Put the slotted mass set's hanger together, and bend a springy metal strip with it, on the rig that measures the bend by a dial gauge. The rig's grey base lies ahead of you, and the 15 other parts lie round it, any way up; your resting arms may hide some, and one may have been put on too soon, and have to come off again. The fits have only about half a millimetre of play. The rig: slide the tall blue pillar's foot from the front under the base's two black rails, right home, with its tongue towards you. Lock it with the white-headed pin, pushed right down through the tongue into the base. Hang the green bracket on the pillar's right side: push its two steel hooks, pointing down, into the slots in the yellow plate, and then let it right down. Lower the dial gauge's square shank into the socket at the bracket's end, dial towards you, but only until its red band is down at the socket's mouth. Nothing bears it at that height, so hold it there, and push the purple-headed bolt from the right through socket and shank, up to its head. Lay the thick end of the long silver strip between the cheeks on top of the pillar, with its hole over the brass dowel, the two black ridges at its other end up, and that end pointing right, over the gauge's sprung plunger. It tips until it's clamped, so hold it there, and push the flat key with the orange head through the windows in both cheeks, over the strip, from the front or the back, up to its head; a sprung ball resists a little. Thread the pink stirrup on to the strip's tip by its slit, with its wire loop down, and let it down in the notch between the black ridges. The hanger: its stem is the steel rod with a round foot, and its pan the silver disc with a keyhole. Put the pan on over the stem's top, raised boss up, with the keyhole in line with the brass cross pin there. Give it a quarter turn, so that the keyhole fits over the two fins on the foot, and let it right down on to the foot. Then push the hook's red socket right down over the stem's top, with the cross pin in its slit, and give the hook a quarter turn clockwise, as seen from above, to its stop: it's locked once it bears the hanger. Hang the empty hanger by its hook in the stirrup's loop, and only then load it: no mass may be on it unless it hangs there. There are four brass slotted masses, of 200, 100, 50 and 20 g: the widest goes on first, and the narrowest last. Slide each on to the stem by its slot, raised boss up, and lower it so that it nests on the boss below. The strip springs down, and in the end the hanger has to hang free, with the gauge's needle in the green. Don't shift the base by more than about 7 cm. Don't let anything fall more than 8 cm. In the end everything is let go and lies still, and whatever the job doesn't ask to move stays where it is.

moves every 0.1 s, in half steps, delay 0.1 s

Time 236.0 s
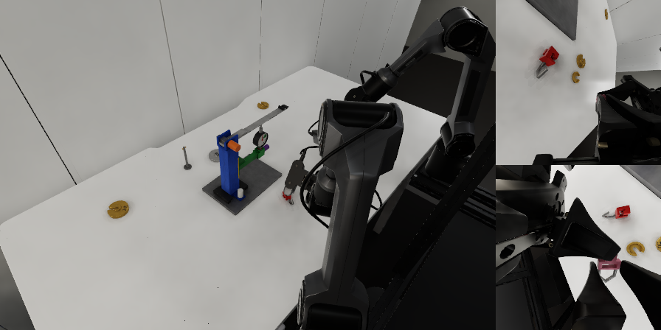C544 R556656391468581451471541586039 L551652392518556580536420548008

R510472519
R508470520
R508468520
R507468521
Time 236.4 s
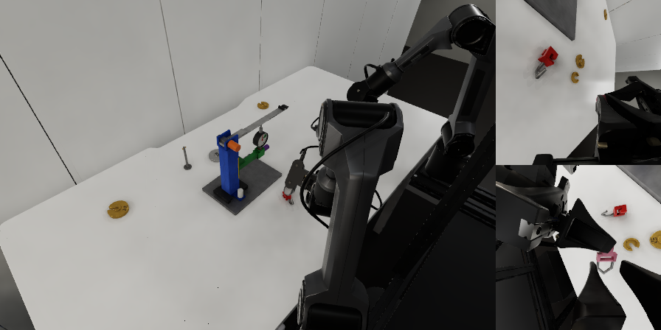C544 R559651393469581450472542586039 L551652392519556581536420548008

R501476516
R497486511
R493492507
R491494508
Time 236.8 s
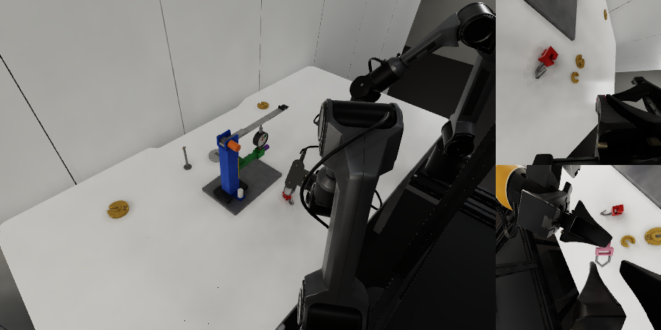C544 R560649395469581450472542586039 L551652392519556581536420548008

R491494508
R490494507
R491496505
R496498504
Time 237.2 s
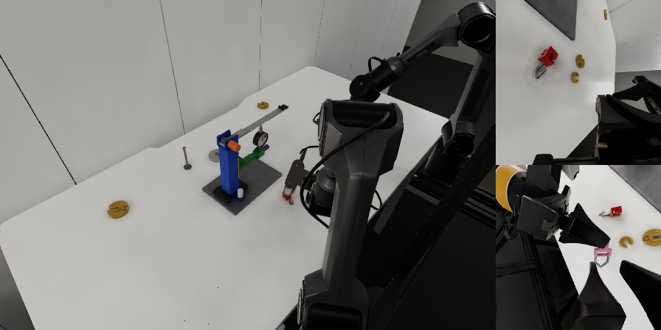C544 R559649395469581451472542586039 L551652392519556581535420548008

hold
hold
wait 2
R508484514506512503500
R519468529510524504500
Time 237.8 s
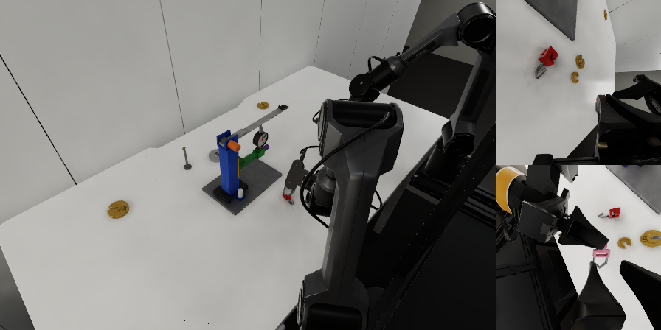C544 R559647396467581452472540587039 L551652392519556581535420548008

R529456542513534504500
R536456549514540503500
R539454552515542505500 L501476499
R540454553515542505500 L503452500
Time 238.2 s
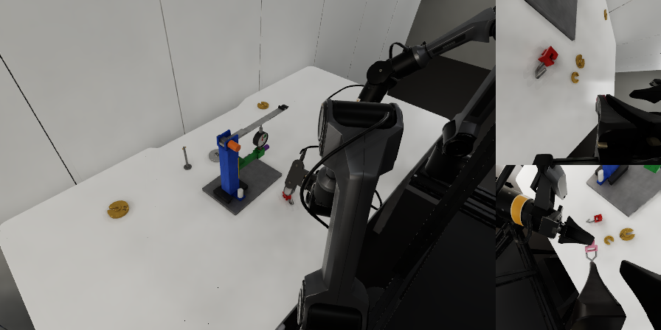C544 R563638403455583465488533594039 L550651392518556581535419547008

R539454552513542504500 L515458524496510507494
R537456547513540504500 L530476549488520514494
R529472533508530503500 L532490544488520514494
R528474532507528502500 L532502547485520520494
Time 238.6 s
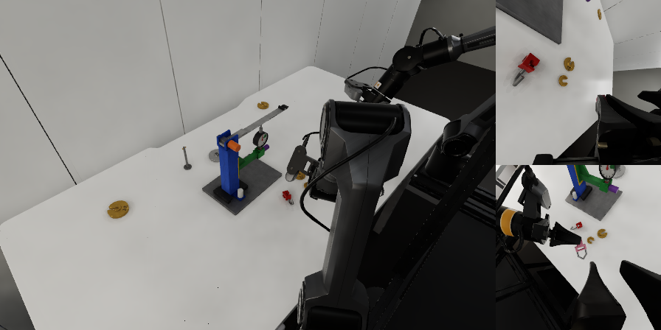C544 R568629412446582483508525596039 L553645399521558579541422547008

R530470535508530503500 L531516556484522527494
R528476529507526502500 L526520547484520524494
R530470535508530503500 L519524551485520531494
R533464540511534503500 L514522558484518535494
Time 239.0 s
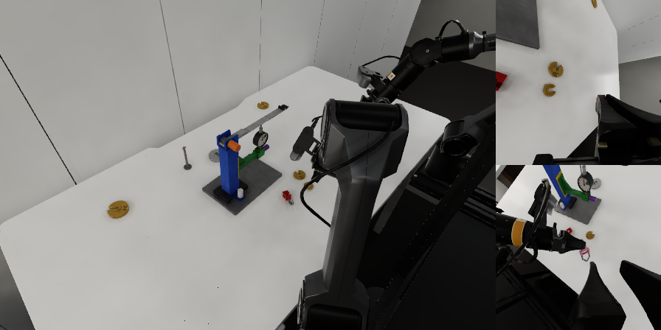C544 R572623417443582495521521596039 L557646409521565573554430546008

R525472532507526502500 L511518543487514529494
R523466536508528503500 L502514548488514534494
R526456542511532506500 L496512557489512541494
R532444550514540509500 L486502569489510549494
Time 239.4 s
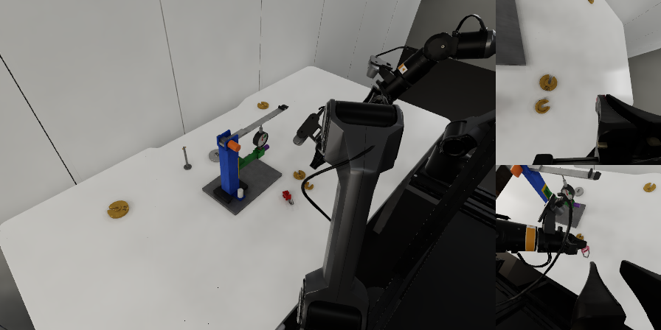C544 R577617422442581509536516592039 L558647420514571569568442546008

R534440556515542510500 L477494572491506551494
R532442553515540510500 L466486569492500552494
R530444549514538509500 L461480566493496551494
R519462534508526506500 L470488538495496538494
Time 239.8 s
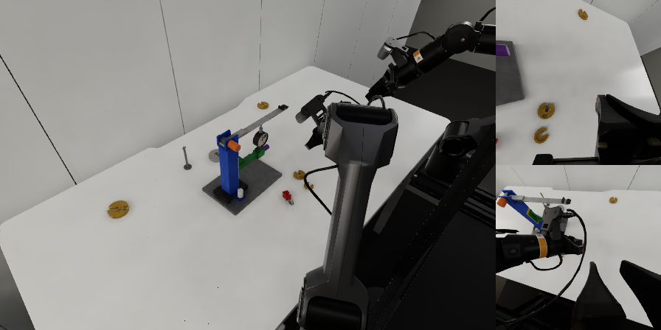C544 R583608431443577529556511582039 L554644433496574567580463546008

R508480517504512504500 L467482535496494537494
R500492506 L462472539498490541494
R496496501 L468476531498492532494
R496496501 L464466526501488533494
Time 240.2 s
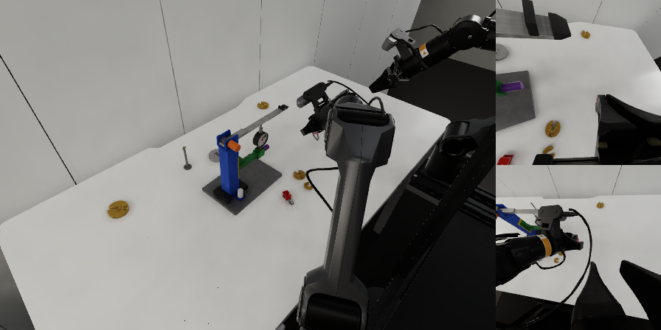C544 R585606433444576533561510579039 L549640440480572567584477549008

R494496500 L456458529502484537494
R494496500 L464468521501486530494
R494496500 L460458516502482531494
R496496501 L457448516505478534494
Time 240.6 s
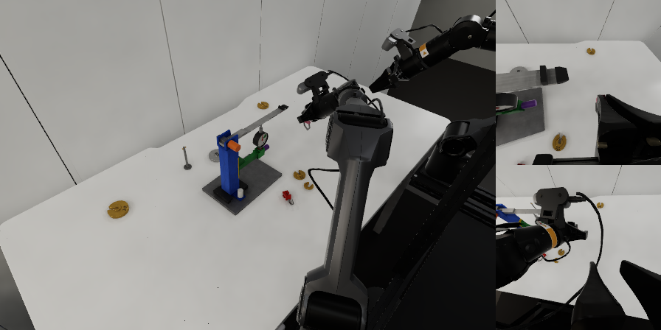C544 R585606433444576533561510579039 L543634445466566567583488554008

R496496501 L467458509504482527494
L466456502502478526494
L466456499504478524494
L466456497504478524494
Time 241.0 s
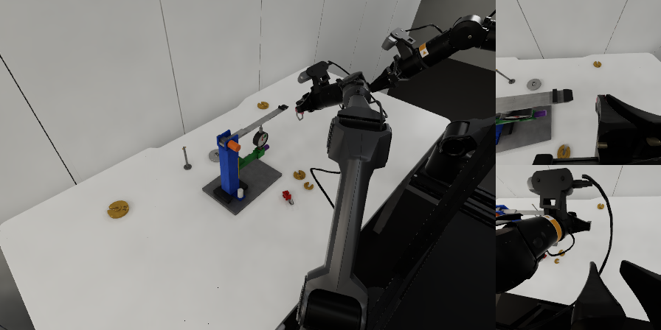C544 R584606433443575533560510579039 L538627448451558565578496563008

L475470494502484520493
L475478488501488516494
L476482484501490513494
L475484483501488510494
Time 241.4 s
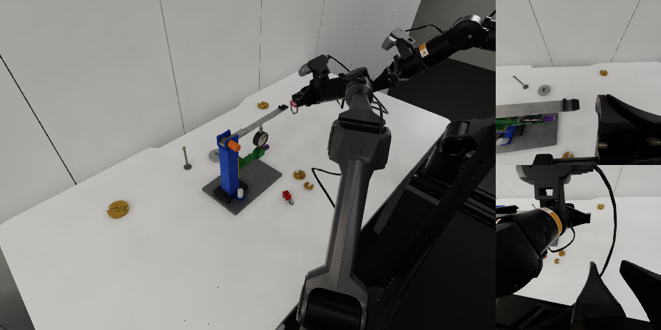C544 R584606433443575533560510579039 L535623448443553563574501567008

L476480481503488509494
L476474484503490509494
L476474484503490509494
L476476481501492507494
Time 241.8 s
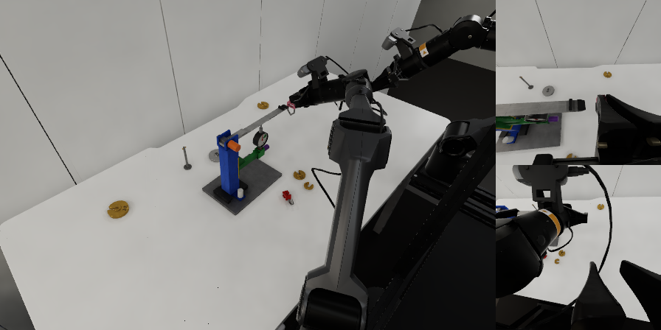C544 R584605433443575533560510579039 L533623447440551561572502569008

L475480480501494504494
L478482483501496504494
L486482488
L489484494
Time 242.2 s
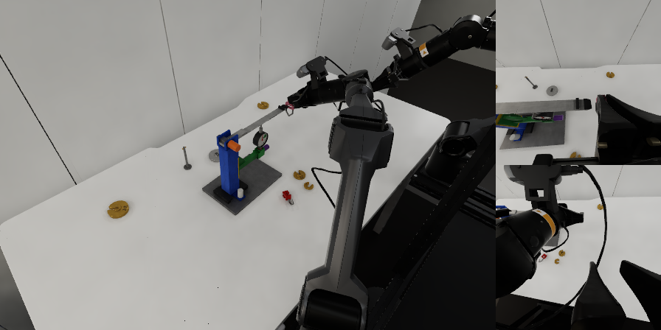C544 R584605433443575533560510579039 L531622444438551560571504570008

L489484497
L490484498
L492484497
L492486497
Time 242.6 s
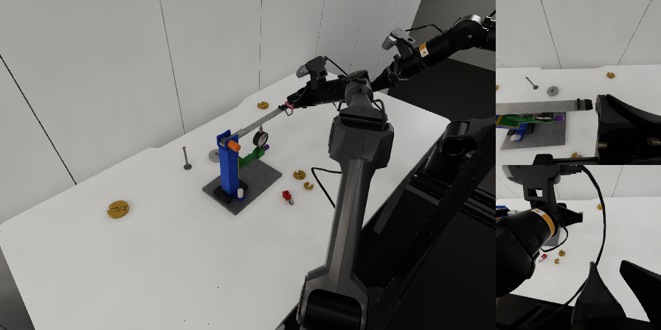C544 R584605433443575533560510579039 L531621444438550560571504570008

L493490496
L494496497
hold
hold
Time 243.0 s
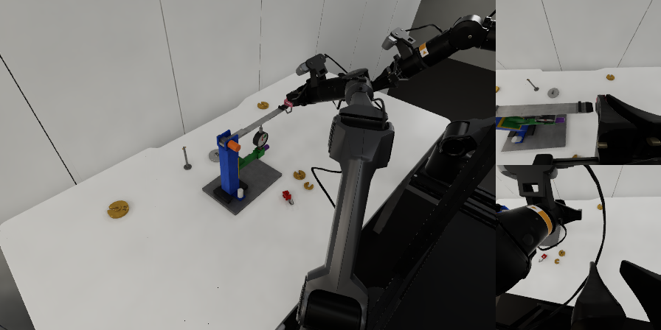C544 R584605433443575533560510579039 L530620444438549561571503570008

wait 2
L499502493
L497502489501500499494
L500502492
hold
L503496503
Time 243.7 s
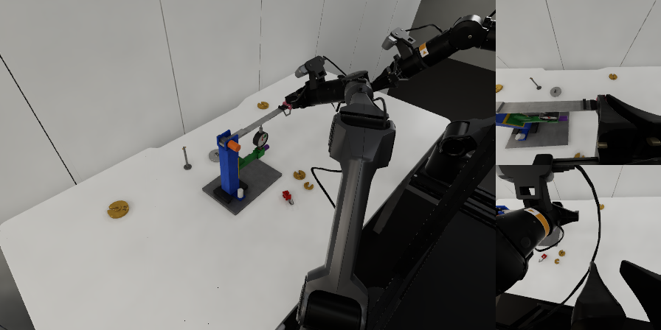C544 R584605433443575533560510579039 L529621442437549559570504571008

L504498504
L504498504
L504498504
hold
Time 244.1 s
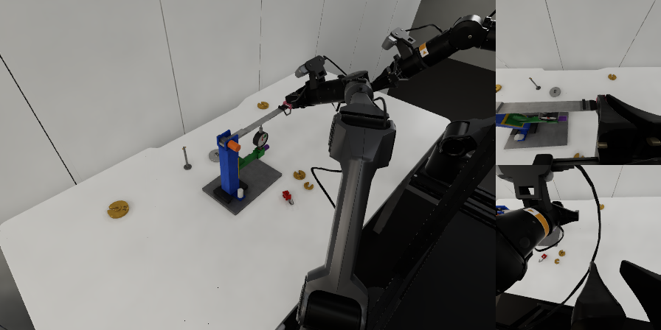C544 R584605433443575533560510579039 L530620442437549560571503571008

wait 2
L499500499
L496500499
L494500497
L494500497
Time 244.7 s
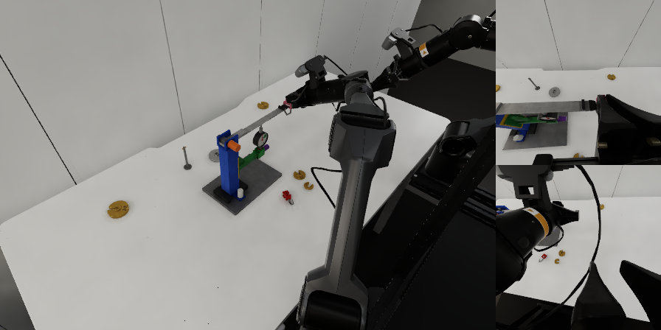C544 R584605433443575533560510579039 L529620442438549561571503570008

L496502496
L496502496
L496502496
L496500496
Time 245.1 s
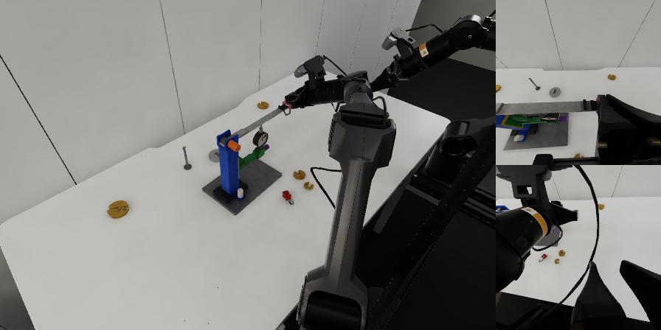C544 R584605433443575533560510579039 L529620442438549561571503570008

L496500496
L496500496
L494502497
L494502497
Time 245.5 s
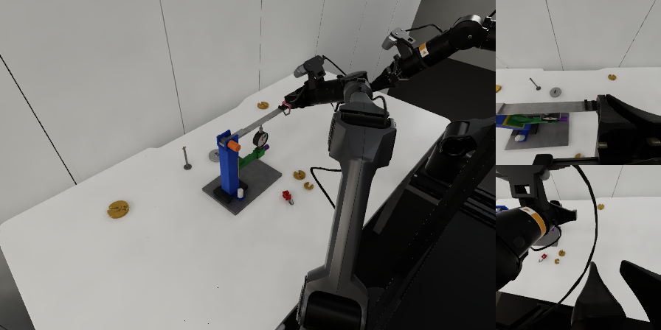C544 R584605433443575533560510579039 L529620442438549561571503570008

L496502496
L496502496
L494502494
L492502491
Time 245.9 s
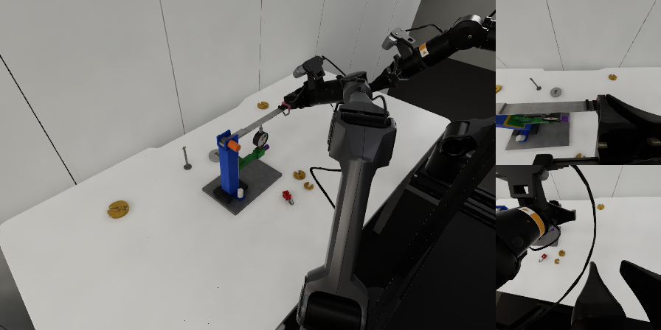C544 R584605433443575533560510579039 L528620441438549561571503570008

L489502491
L487502490
L490502493
L494504494
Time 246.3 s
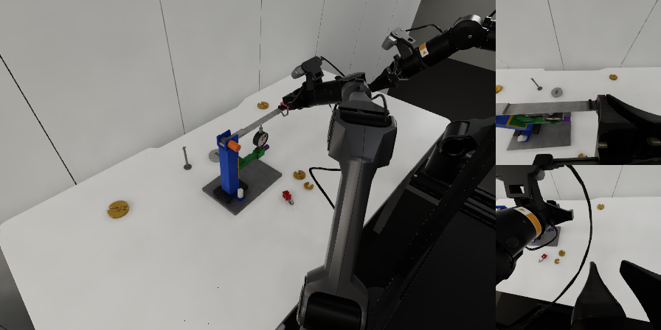C544 R584605433443575533560510579039 L527620440438549561571502570008

L497504497
L499504499
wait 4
L494502494
L492500491
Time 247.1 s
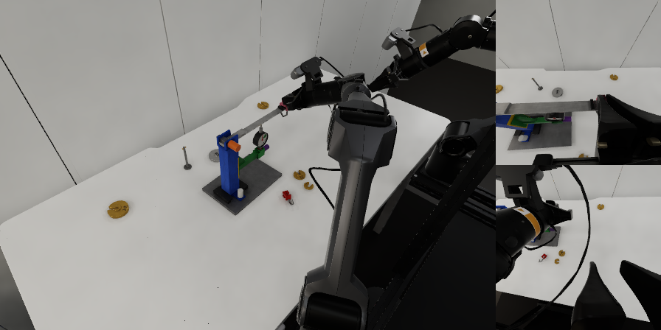C544 R584605433443575533560510579039 L526620439438549561571503570008

L487500490499498501494
L487500490
L492500491
L496500496
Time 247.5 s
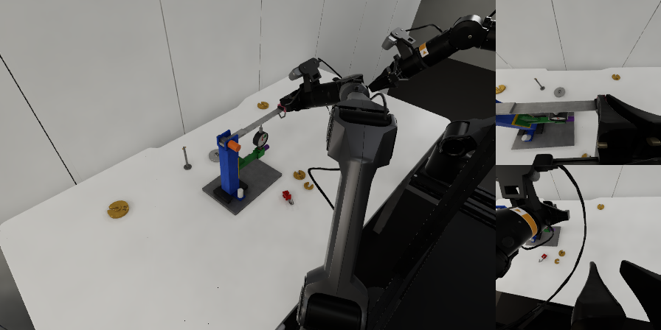C544 R584605433443575533560510579039 L525620438437549560571503571008

hold
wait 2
L500500500
L503502500501498501494
L503502500
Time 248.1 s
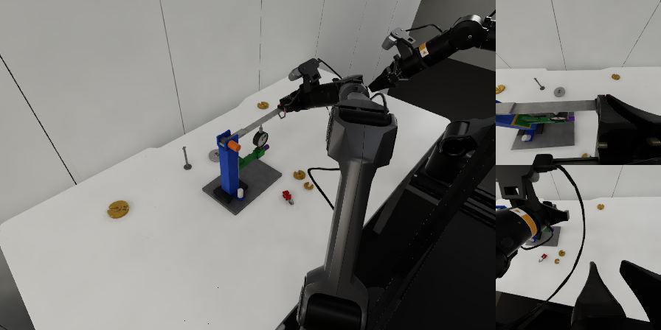C544 R584605433443575533560510579039 L525620438437549561571503571008

L504506501
L501506501
L500508500
L500506500499498501508
